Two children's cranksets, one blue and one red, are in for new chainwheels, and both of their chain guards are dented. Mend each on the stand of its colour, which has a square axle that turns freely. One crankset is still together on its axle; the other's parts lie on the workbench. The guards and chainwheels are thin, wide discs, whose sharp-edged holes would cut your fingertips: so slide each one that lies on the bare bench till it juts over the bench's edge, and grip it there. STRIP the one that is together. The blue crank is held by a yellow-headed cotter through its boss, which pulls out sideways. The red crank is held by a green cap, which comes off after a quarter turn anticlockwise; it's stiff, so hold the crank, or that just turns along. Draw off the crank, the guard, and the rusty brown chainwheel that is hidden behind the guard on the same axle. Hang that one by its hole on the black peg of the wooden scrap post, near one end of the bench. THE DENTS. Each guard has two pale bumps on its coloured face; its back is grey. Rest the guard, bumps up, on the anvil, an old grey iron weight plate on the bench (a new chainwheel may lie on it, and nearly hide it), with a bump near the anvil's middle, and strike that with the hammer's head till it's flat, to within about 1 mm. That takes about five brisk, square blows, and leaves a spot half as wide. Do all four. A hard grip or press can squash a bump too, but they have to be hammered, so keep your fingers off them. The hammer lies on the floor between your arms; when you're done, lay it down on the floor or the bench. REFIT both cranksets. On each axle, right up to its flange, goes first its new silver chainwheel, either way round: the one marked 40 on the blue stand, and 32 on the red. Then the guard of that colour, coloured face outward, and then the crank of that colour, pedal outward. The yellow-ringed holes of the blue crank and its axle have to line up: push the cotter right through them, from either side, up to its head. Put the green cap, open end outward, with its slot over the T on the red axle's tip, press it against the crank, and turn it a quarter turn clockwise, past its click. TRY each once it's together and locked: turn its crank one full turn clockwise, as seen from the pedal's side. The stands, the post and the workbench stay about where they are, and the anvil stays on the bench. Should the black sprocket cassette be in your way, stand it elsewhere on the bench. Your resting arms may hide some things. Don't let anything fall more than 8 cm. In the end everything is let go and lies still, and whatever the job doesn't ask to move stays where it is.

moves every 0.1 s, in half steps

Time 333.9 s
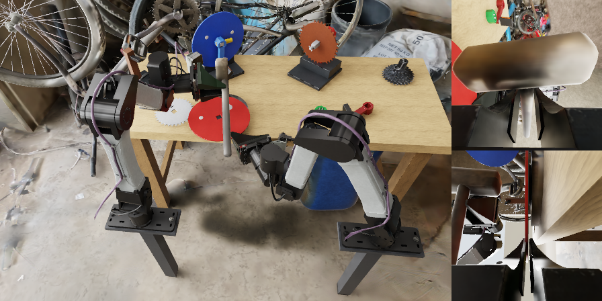C552 R494699419464498593500600502004 L488667437600500509501400492020

L508476489525508496490
L508474489523508495490
L508476489522508496490
L508476489521508495490
L504482491517508497490
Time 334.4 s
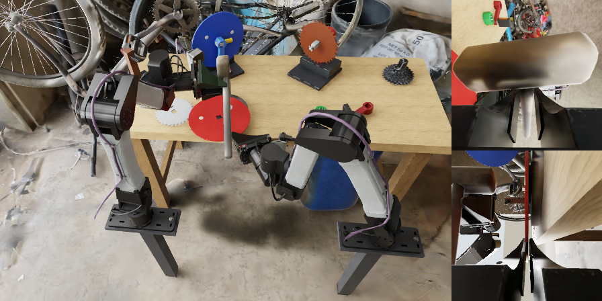C552 R494699419464498593500600502004 L489665436600498507499401485020

L500488490511506498490
L499494492506504499490
L499500494
hold
hold
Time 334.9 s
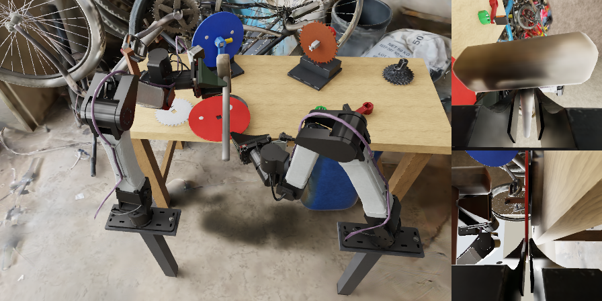C552 R494699419464498593500600502004 L489664435600497504498402481020

hold
hold
L502594501
L504686505
L503616502492498501490
L500496493489498502490
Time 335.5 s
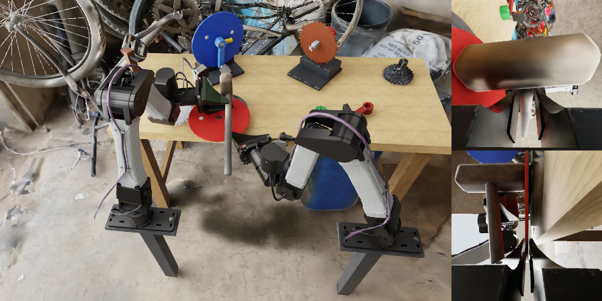C552 R494699419464498593501600502004 L490682436600498503498401483021

L500500500500500500490
L500500500500500500490
L501524506
L500526503492500501490
L500518503
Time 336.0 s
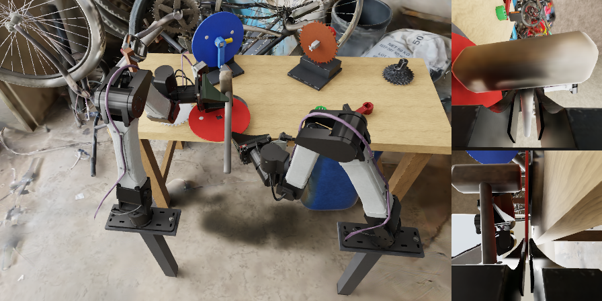C552 R494699419464498593501600502004 L490679436600497503498402480020

L499494504
L499448504494496501490
L496402499494494501490
L495386494494494501490
L495408494
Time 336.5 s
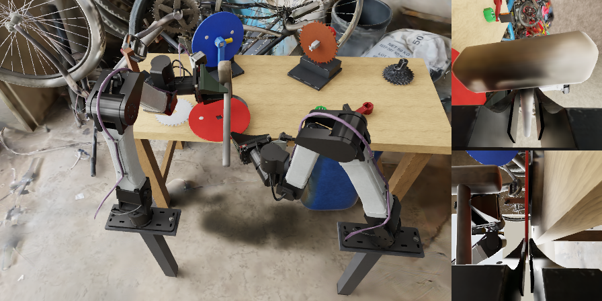C552 R494699419464498593501600502004 L490667434600496502497403477020

L496458502492496501490
L499502509482496505490
L497516510479496505490
L499512509483496503490
L499510509488496504490
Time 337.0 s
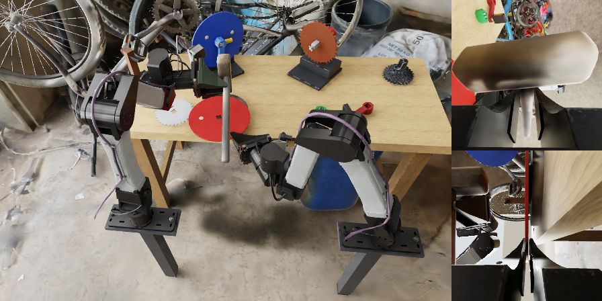C552 R494699419464498593501600502004 L490663434600497503497402478020

L499508509489496502490
L499506509492496501490
L499502509
L500502507
L501500506
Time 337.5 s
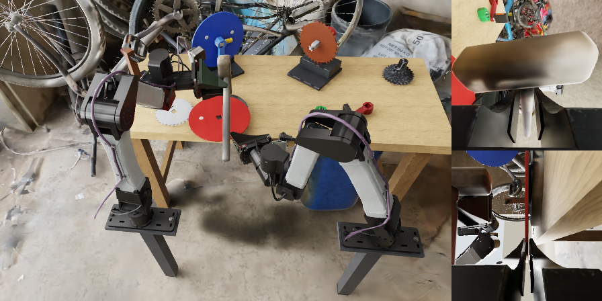C552 R494699419464498593501600502004 L490664434600498504498402482020

hold
hold
hold
hold
L502586501
L506674502
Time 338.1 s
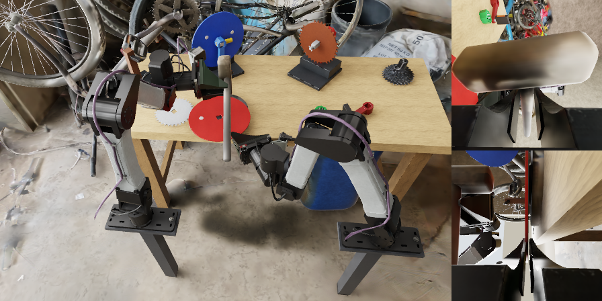C552 R494699419464498593501600502004 L490669436600497504498402481020

L502604497
L497488483
L496388485511496498490
L495368482510498497490
L496490488511500498490
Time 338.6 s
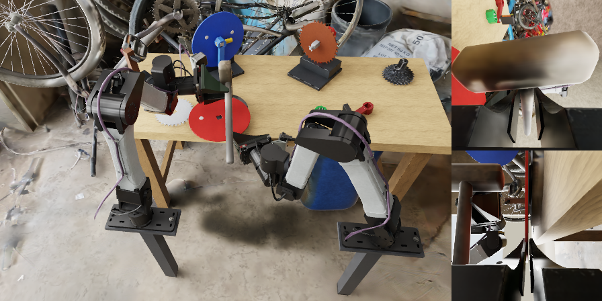C552 R494699419464498593501600502004 L490668436600497504498402481020

L499626492
L499594492493500503490
L497500483490500503490
L494392481510500500490
L495370482511500498490
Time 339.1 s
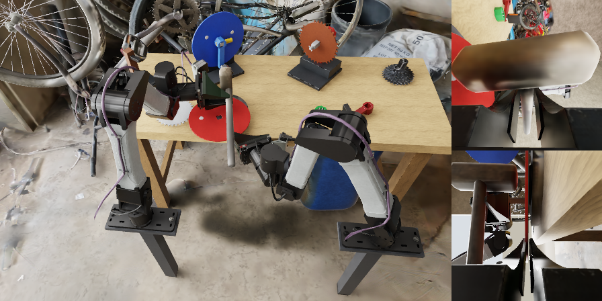C552 R494699419464498593501600502004 L491673436600498505499401486020

L496490488511502498490
L497628490
L497596490
L495500479493502503490
L495392477511502498490
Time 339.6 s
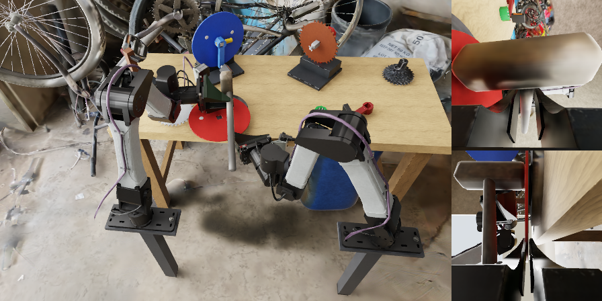C552 R494699419464498593501600502004 L491678437600499504499401488021

L495370479511500498490
L498492486513500499490
L497626490
L497596490
L496502485
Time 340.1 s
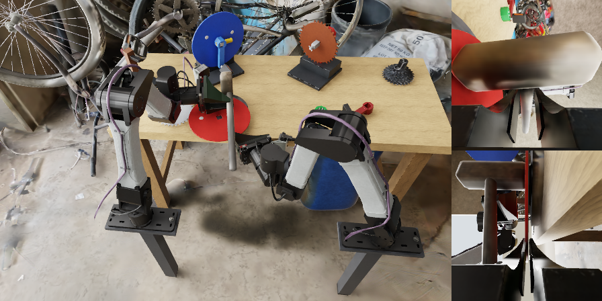C552 R494699419465498593501600502004 L491681437600499504500401488021

L495392479511502498490
L495372482512500496490
L496404485512502496490
L498452486
L496488488
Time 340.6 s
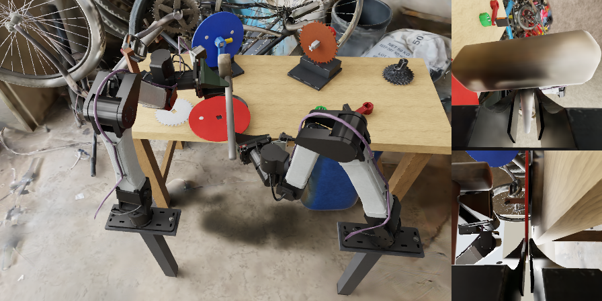C552 R494699419465498593501600502004 L491665436600497505498402480020

L496494488494502501490
L496492488
L496490488
L496490488
L496490488
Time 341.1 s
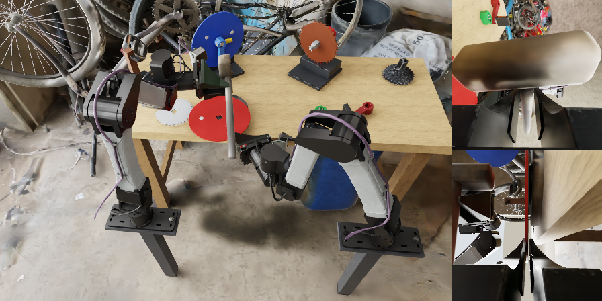C552 R494699419465498593501600502004 L491665436600498505498401483020

L498492489
L497494490
L499502494
L498506496
L500508497
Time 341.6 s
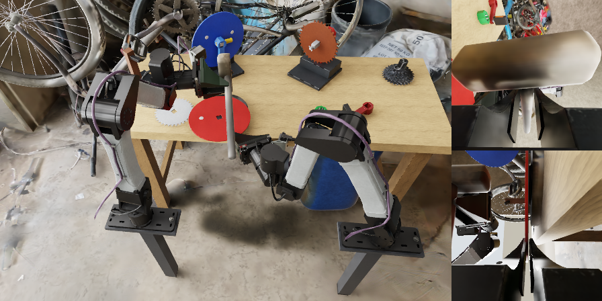C552 R494699419465498593501600502004 L491664435600497505498402482020

L500506497
hold
hold
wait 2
R499492502499504502497 L486496482
R499482502499508502497 L471492462502498501490
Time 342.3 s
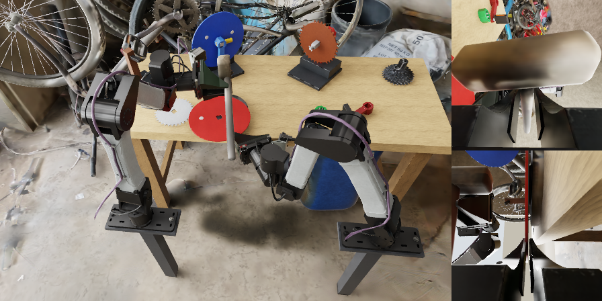C552 R494699419465498594501600502004 L490665434600498505498401484020

R500480503500514500497 L451482431
R499476504500520503497 L440470411
R500478507500524503497 L439468403
R503478510500526503497 L442476402
R505480513502526504497 L452490422493504503490
